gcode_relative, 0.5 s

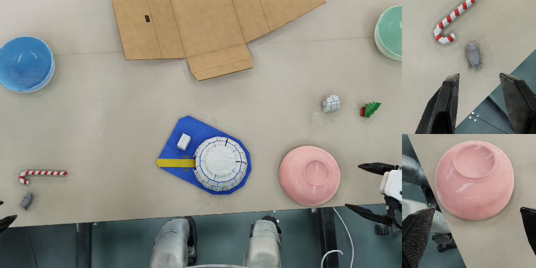R 183 -307 78, 33 71 -62, 89 -45 -3, 81. L 171 406 65, 37 -35 -86, -68 -73 0, 38. Camera 140 12 826, 22 -1 -98, -5 -100 0

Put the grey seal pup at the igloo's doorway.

T1 G91 G1 X0.0 Y0.0 Z0.0 A0.0 B0.0 C0.0 S79.5
T2 G91 G1 X0.1 Y0.1 Z0.5 A0.0 B0.1 C-0.2 S37.9
